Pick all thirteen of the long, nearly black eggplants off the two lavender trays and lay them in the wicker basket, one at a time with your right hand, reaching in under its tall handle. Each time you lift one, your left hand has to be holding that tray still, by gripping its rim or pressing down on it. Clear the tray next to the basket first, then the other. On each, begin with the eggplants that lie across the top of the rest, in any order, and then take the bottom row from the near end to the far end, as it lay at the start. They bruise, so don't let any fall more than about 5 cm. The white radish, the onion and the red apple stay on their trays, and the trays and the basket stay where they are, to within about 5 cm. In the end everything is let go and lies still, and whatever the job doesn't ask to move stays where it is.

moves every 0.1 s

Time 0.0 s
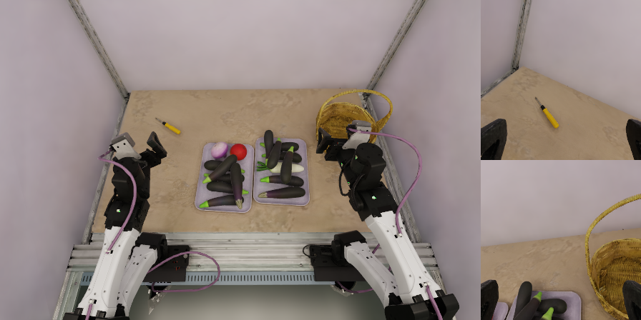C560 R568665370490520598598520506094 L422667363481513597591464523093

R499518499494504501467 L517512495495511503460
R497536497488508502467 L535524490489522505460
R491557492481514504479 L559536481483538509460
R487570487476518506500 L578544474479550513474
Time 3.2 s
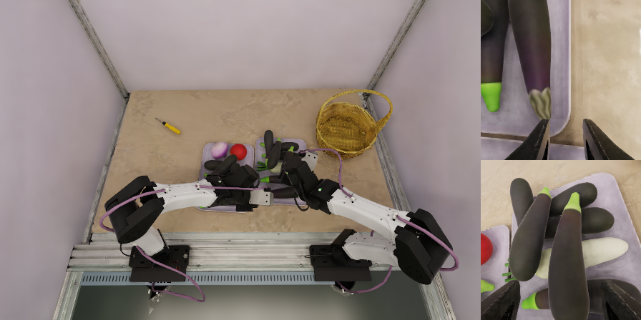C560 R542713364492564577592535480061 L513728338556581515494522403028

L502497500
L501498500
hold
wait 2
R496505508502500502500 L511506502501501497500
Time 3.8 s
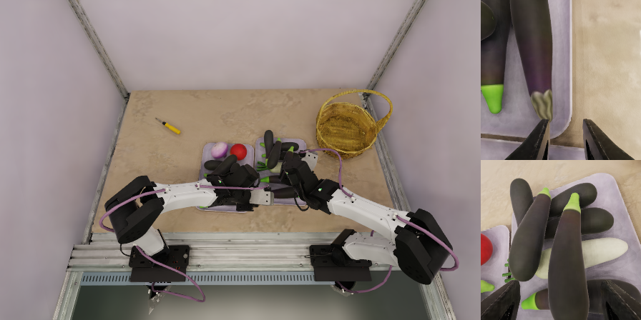C560 R542713364492564577592535480061 L513727338557581515494523403028

R492510516504499504500 L522512504503501494500
R490517523505499504500 L522521504503501495500
R489518527505498505500 L517527502501501497500
R489515524504498505500 L508525500500500499500
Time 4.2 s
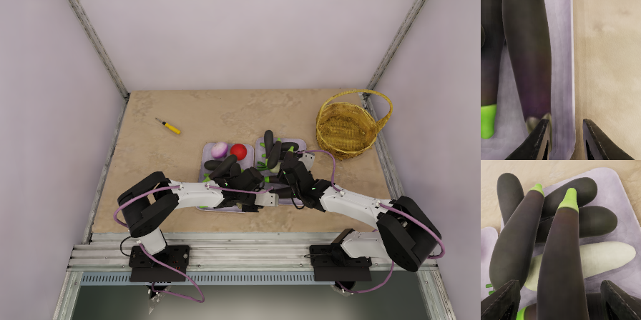C560 R542720367494563577592534479061 L518732339559579516493524403028

R490512520503498504500 L501523499499499501500
R494511513501498503500 L496521496
R498512508498499501500 L492522494498499503500
R498508504 L491519493497499504500
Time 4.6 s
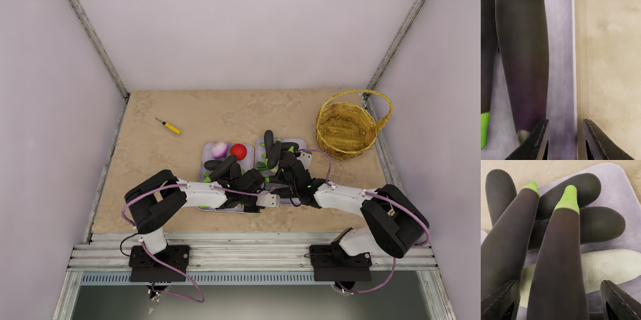C560 R542725372495564577592533479061 L520736340560578516493525403028

R497504503 L491517494497499504500
R495500502 L492513495498499503500
R495498502500498502500 L492512495498499503500
R495498502500498502500 L492512495498499503500
R495498502500498502500 L492512495498499503500
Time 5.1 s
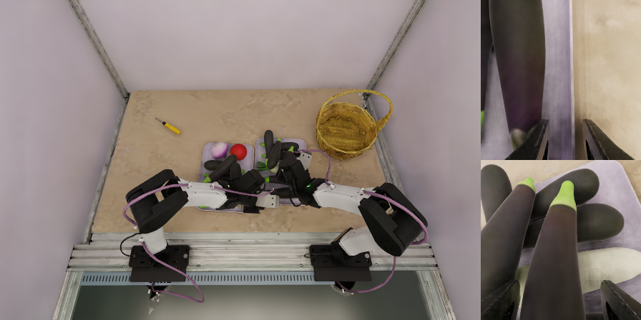C560 R542726372495564576592533479061 L520737339560579516493525403028

R496498502 L493511495498499503500
R497498503 L495508496
R498498502 L497505498
R498498502 L497504499
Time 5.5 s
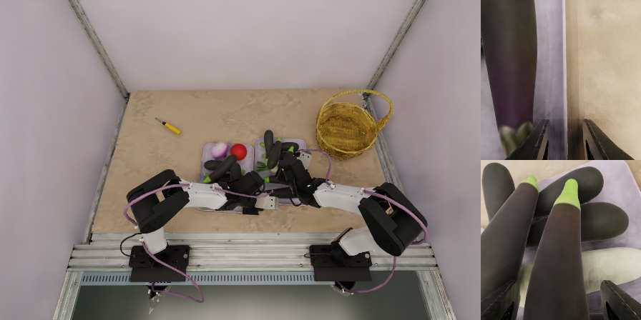C560 R541726372493565576592534480061 L519738339559579515493524403028

R498498501 L496504499
R499498502 L496504499
R499498502 L496504499
R499498502 L496504499
R499498502 L496504499
R499498501 L496504499
R499498501 L496504499
R499497501 L496504499
R499498501501500501460 L496504500499500502478
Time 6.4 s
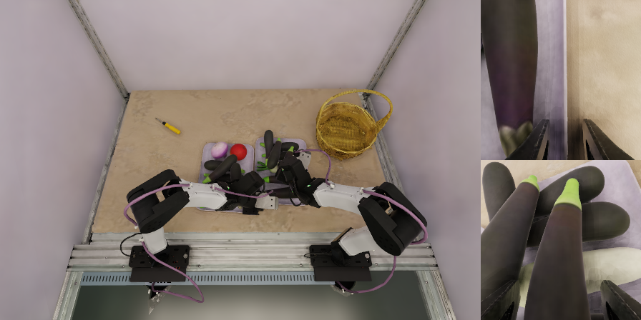C560 R541726372493565576592534480054 L519738339559579516494524403024

R499498501501500501460 L496504501499500502478
R500499501500500500460 L495505500498500502488
R500499500500500500462 L494506497497501503500
R506490496498500498463 L494506496497501503500
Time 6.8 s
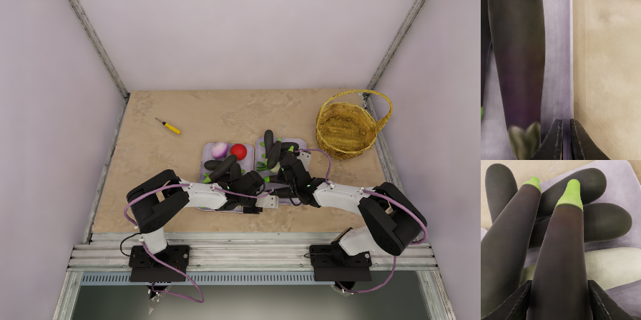C560 R541726372492564576592534480038 L520738340560578517494526404009

R512481493496500496463 L494506496497501503500
R524467501500499500490 L494506496497501503500
R533457509505498504490 L494506496497501503500
R545455521509498507490 L494507496497501503500
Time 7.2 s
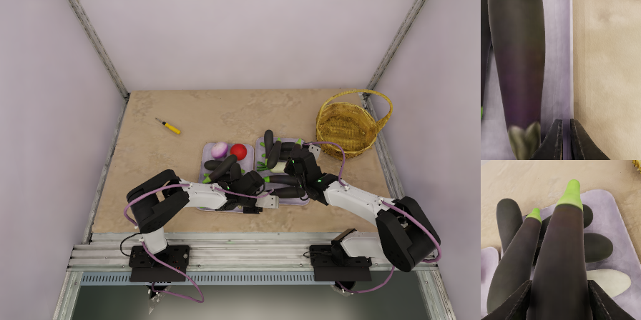C560 R549714375493560580590538479038 L520738340560578517494526404009

R547456528512496508490 L495506496497501503500
R548466532509493507490 L494506496497501503500
R546470537508491508490 L494506496497501503500
R542472542507488509490 L494506496497501503500
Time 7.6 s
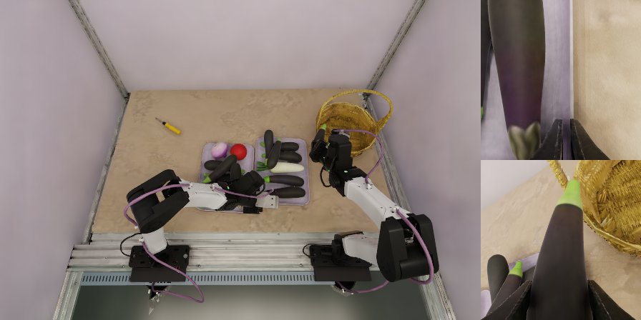C560 R570705386493554584586546478038 L520738340560578517494526404009

R540477546505486509490 L494506496497501503500
R536489548501482509490 L494506496497501503500
R533496550500479508490 L494506496497501503500
R523514545494475505490 L494506496497501503500
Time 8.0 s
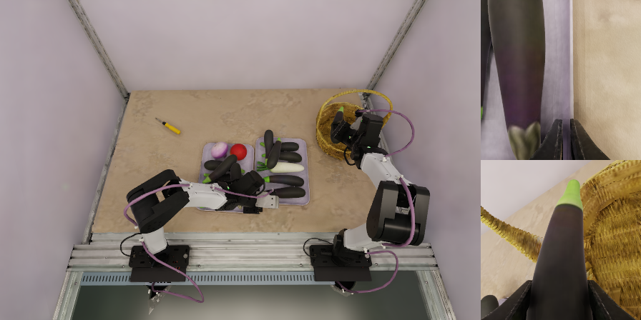C560 R587701401485552584584552482038 L520738340560578517494526404009

R515532537489472503490 L494506496497501503500
R505544527488475501490 L494506496497501503500
R502550520489479499490 L494506496497501503500
R498552509493486499490 L494506496497501503500
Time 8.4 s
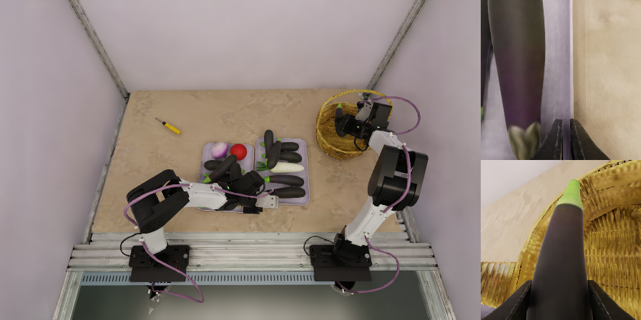C560 R595712415471560575586551493038 L520738340560578517494526404009

R497549505496491499490 L494506496497501503500
R497542500498496501490 L494506496497501503500
R498534499500499501490 L494506496497501503500
R497525496499499502490 L494506496497501503500
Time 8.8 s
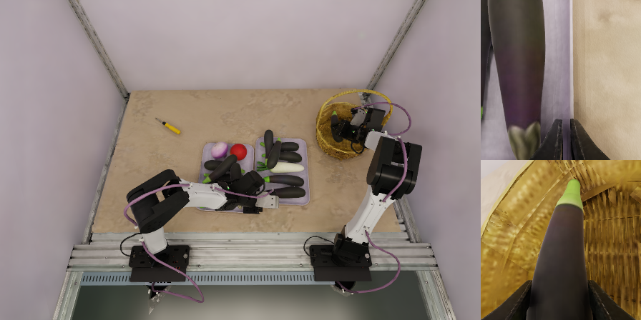C560 R596727417468563570587549495038 L520738340560578517494526404009

R496520493498499503490 L494506496497501503500
R496514493497499503490 L494506496497501503500
R496511493498499503490 L494506496497501503500
R496510492498499503490 L494506496497501503500
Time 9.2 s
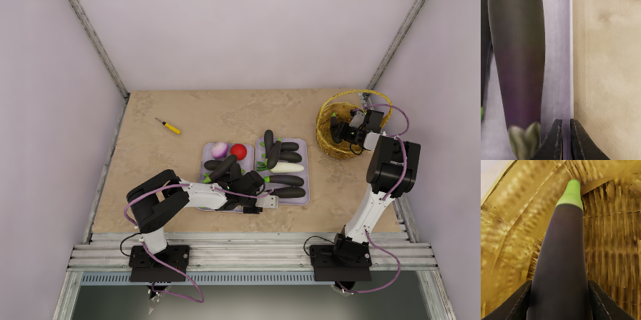C560 R596729418468564570587549495038 L520738340560578517494526404009

R496510492498499503490 L494506496497501503500
R495510492498499503490 L494506496497501503500
R495510492497499503490 L494506496497501503500
R495510492497499503490 L494506496497501503500
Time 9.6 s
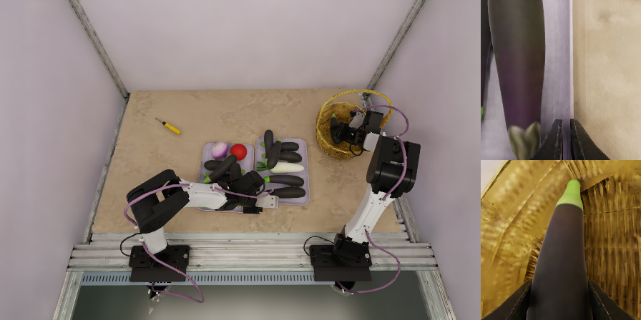C560 R595730417468564570587550495038 L520738340560578517494526404009

R496507494498499502490 L494506496497501503500
R497504496 L494506496497501503500
R498501498 L494506496497501503500
L494506496497501503500
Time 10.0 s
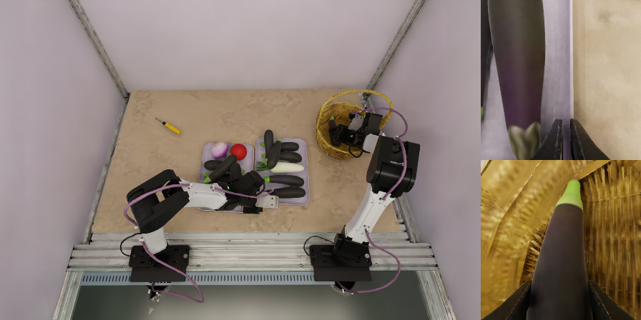C560 R595731415466564569586551495038 L520738340560578517494526404009

L494506496497501503500
L494506496497501503500
L494506496497501503500
R500499501500501500514 L494506496497501503500
R500499501500501500513 L494506496497501503500
R501499501500501500512 L494506496497501503500
